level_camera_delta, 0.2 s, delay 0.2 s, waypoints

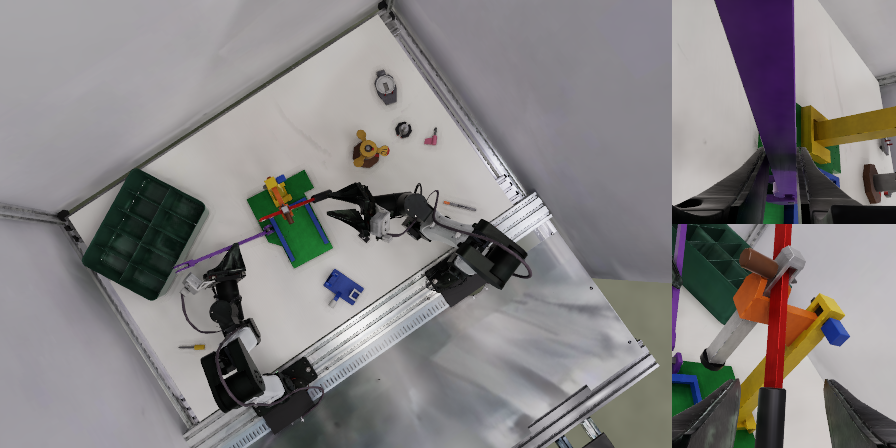R -8 1204 140, -98 -17 -14, -1 -59 81, 49. L -281 1337 36, -24 14 96, 44 -87 24, 14. Camera 1425, 0 100 8, 100 0 0

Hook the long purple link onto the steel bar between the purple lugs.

R500499500500501500501 L499497500502499501486
